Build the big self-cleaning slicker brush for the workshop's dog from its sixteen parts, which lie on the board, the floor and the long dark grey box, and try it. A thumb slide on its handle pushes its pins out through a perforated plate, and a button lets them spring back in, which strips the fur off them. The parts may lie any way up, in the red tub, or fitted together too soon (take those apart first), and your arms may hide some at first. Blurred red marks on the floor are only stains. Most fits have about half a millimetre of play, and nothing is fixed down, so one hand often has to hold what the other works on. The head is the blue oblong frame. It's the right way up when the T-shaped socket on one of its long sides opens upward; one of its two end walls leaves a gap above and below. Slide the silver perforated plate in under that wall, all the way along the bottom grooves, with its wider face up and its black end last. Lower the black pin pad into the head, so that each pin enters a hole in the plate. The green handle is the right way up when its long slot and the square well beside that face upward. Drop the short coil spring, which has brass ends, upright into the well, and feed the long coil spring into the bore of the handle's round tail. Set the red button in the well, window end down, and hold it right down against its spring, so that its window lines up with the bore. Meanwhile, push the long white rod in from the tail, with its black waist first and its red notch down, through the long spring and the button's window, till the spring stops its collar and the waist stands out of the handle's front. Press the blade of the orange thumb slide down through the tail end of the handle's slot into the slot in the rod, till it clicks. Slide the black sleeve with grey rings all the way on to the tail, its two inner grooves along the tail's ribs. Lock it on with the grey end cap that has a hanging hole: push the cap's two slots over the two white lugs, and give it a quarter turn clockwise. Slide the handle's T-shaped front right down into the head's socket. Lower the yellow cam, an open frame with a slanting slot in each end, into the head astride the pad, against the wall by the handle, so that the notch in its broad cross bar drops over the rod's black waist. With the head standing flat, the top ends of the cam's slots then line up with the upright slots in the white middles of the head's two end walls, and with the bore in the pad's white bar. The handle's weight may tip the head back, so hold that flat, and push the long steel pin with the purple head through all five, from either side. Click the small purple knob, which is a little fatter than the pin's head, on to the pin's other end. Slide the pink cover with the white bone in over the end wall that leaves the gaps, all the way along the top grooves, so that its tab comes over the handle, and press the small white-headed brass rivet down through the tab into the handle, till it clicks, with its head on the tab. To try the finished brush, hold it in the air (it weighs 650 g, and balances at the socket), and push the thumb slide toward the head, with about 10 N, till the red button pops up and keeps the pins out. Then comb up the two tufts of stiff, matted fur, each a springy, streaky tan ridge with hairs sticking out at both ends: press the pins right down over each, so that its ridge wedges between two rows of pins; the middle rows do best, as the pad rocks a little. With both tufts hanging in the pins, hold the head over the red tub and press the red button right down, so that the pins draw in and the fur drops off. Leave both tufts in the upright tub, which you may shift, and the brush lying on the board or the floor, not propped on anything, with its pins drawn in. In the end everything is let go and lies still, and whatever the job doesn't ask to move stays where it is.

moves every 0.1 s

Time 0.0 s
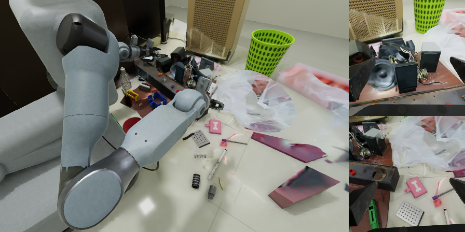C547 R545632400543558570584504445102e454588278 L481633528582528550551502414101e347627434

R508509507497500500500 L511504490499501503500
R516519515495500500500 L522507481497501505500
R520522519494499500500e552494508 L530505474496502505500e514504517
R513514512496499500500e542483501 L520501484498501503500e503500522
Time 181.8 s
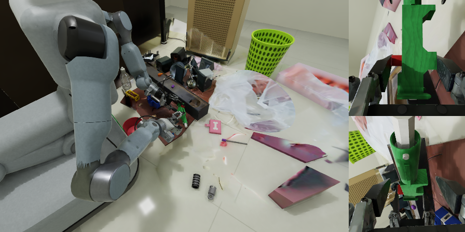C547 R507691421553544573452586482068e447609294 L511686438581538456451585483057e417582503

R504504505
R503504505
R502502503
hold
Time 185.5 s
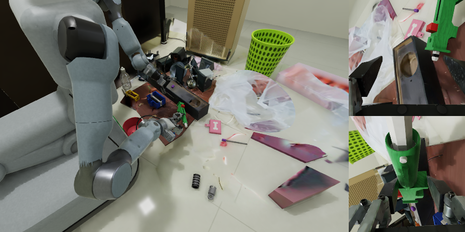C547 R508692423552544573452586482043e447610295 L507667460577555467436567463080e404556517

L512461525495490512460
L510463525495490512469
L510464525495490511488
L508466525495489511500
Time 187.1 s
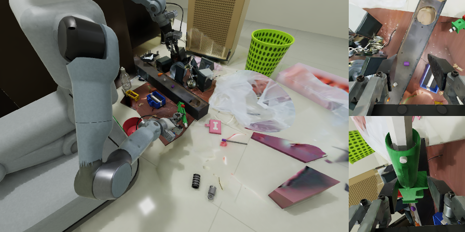C547 R508692423552544573452586482043e447610295 L504629501534593491460507409045e397513514

L484488521499486511500e512469483
L479491525501485511500
L477494525501485510500
L473500521501485509500e515467476
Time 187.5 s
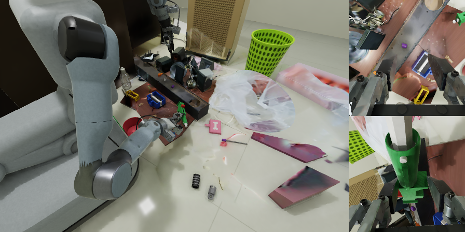C547 R508692423552544573452586482043e447610295 L496627509522598496480500402045e401503508

L469503524503484509500e515468474
L466509524504484508500
L466513521504485506500
L473511513502490504500e507488488
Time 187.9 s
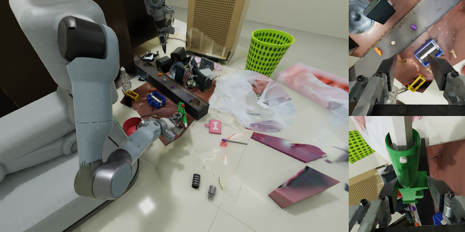C547 R508692423552544573452586482043e447610295 L483631518513599503502503400045e403496502

L475514511502491502500e511486485
L474518515504489501500
L469523515504488501500
L473525512503489499500e507500496
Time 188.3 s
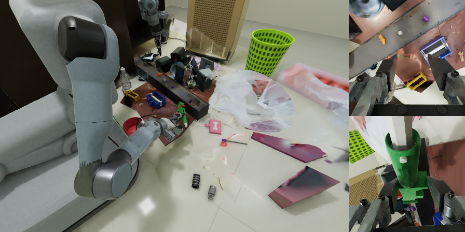C547 R508692423552544573452586482043e447610295 L474637524513599510518508402045e405494500

L475528512503490498500e509502497
L473529515504490498500
L481519508502494499500
L484521507502494497500
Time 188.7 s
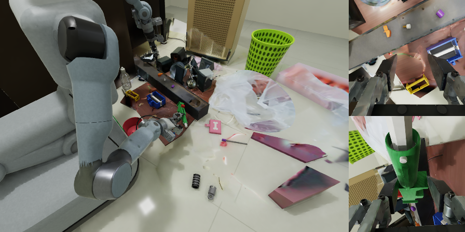C547 R508692423552544573452586482043e447610295 L466646529515598515528510405045e406496501

L488526513503492494500
L479534512502491495500
L484533513503492493500
L487534514504492492500
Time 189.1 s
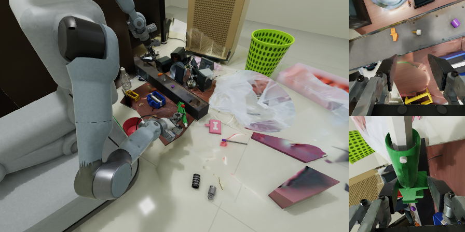C547 R508692423552544573452586482043e447610295 L462657536526594524542512410045e403505508

L488532513503493492500
L491532513503494491500
L494533517504494490500
L495531513503495492500
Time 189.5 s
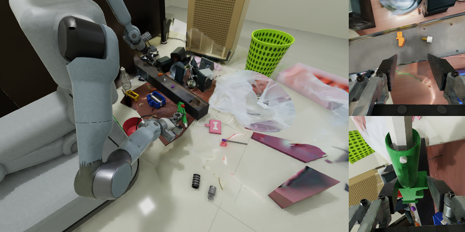C547 R508692423552544573452586482043e447610295 L460669542537587532551510415045e401519514

L499530514502496491500
L503528515503496489500
L499527514503496491500
L499517507501498495500
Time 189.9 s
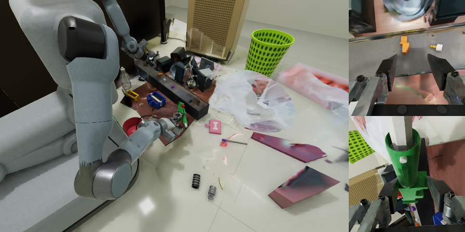C547 R508692423552544573452586482043e447610295 L460678547546581537556506417045e400531518

L501513507501499496500
L503512508502499495500
L500514506502498496500
L500512505501498496500
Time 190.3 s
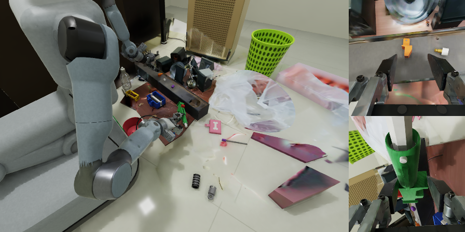C547 R508692423552544573452586482043e447610295 L461683550551576540558503419045e400539519

L501509505501499497500
L499508505501499497500
L501507504e489513503
L500508503500499498500e487514503
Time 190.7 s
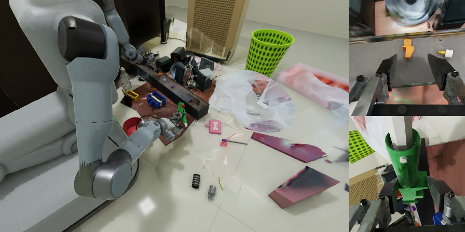C547 R508692423552544573452586482043e447610295 L461686552554574541559502419045e398544519

L501506505501498497500
L500505502
L499503501
Le495502501
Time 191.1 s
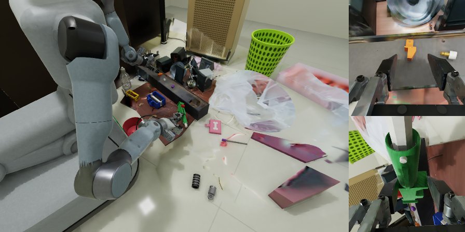C547 R508692423552544573452586482043e447610295 L461688553555572542560501420045e396547520

Le495501501
hold
hold
hold
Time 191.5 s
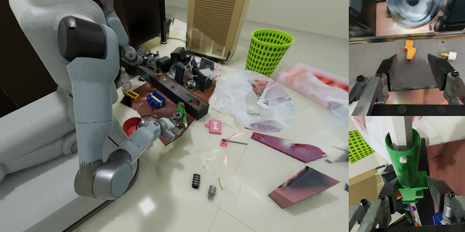C547 R508692423552544573452586482043e447610295 L461687553555572542560501420045e395548520

L502509502499503500485
L504515504499505500485
L503515506500505500490
L504512504500504499500
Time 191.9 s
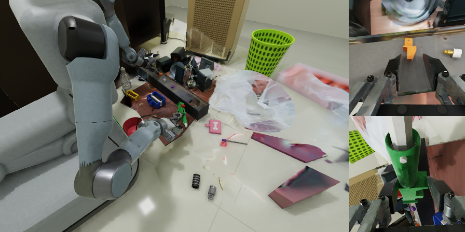C547 R508692423552544573452586482043e447610295 L463692554557572538555500417031e396551520

L502508503500503500500e493511500
L503506503e493509500
L504505505
L505506503
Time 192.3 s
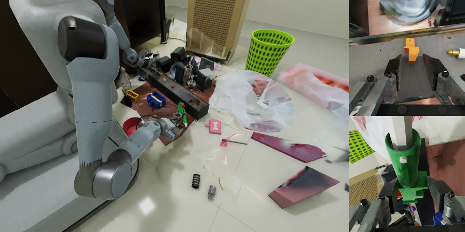C547 R508692423552544573452586482043e447610295 L464695556558572537553500415030e394555520

L505506502
L505506502
L504504501
L502502500
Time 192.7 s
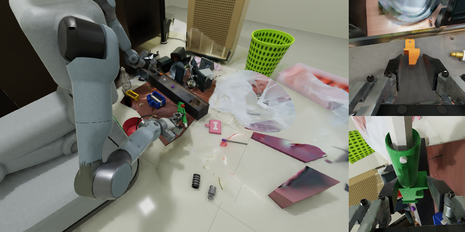C547 R508692423552544573452586482043e447610295 L465697556558572537553500415030e395557519

Le496502501
Le495502501
hold
L500500500500500500469
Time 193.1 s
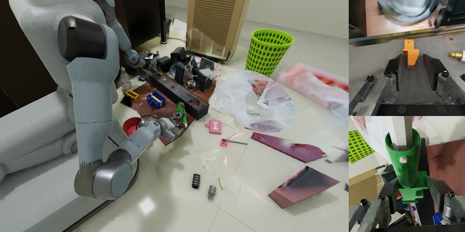C547 R508692423552544573452586482043e447610295 L466697556558572537553500415030e394558519

L500500500500500500469
L500500500500500500481
L500500500500500500486
L499500500500500500486
L499500500500500500486
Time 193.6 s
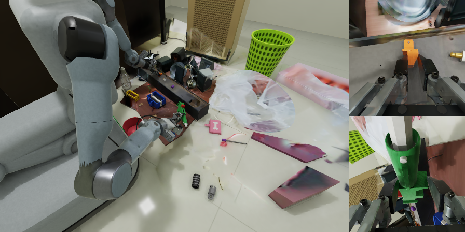C547 R508692423552544573452586482043e447610295 L466697556558572537553500415014e394557519

hold
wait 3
L500490499
L500480500
L508473495501503501490
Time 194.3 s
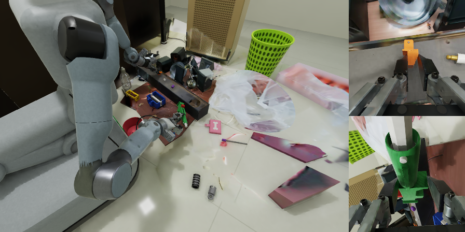C547 R508692423552544573452586482043e447610295 L465693556558572537553500415014e393554520

L515471488501505503490
L517475486501505503490
R495500503497496500490 L522482483502507503490
R491500506494492499490 L523490477502509505490
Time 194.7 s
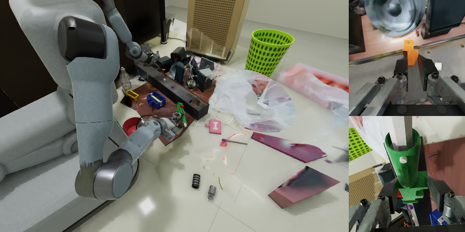C547 R507693423551546573452585479043e448610295 L472684551558574534547505412014e395545520

R492497508494490498490 L527491475502510505490
R495497506497494499490 L518493485502507503490
R494498507496493499490 L516493484503508504490
R489500508493489499490 L518494478503511507490
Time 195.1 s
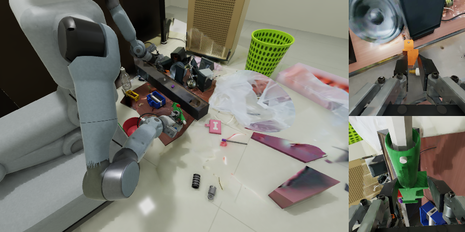C547 R503693425541552575457584465043e455608294 L482681542556578529532511406014e404540517

R492497509494489499490 L524491475503511505490
R491496510494489498490 L521491476504512505490
R488498511492487498490 L517494472505514507490
R491497509494490499490 L514494479504510504490
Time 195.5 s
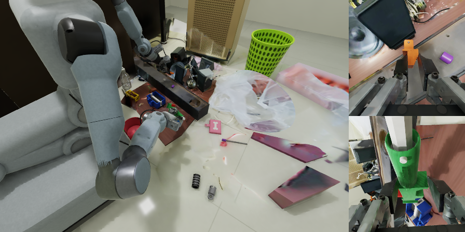C547 R499692428531559575465580452043e462607294 L491678532554581524516518403014e413536514

R491496509494490498490 L512495478504511504490e514492492
R486499510492486498490 L510496473505515506490
R492497508495491499490 L510495480503510503490
R495496509495491499490 L507496481504510503490
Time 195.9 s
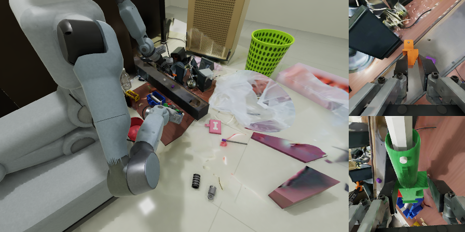C547 R496691431521565573474576441043e469607296 L496676522554582519499523403014e419532510

R487500509491486499490 L505497475506514505490
R487496513491484497490e517506515 L507496467507517504490
R487495514491485497490e515508517 L503496470507518503490
R486497515491485498490 L497499470507518503490e509495493
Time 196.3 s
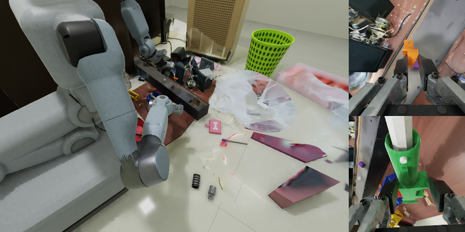C547 R491691434508575566489566426043e475608301 L499675509553584515475532409014e427529505

R486496516492484498490 L495499472507517503490e505497496
R487496514491485498490 L492501470506517502490
R487498513490485498490 L491500470507517500490
R487498514491485498490 L484502472507517500490e501503500
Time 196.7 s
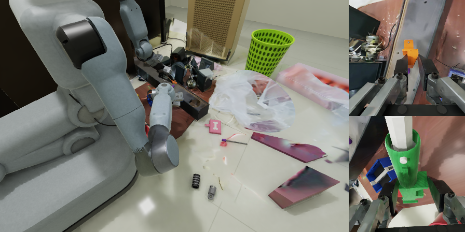C547 R484689440494584554512554417043e483612314 L497675495555583510450543425014e430528502

R488498514491485498490 L481504471506518500490e495506505
R487499513491485498490 L477506473505517498490
R487499514491485498490 L474507473505517498490
R488499513490485499490 L468509475504516498490
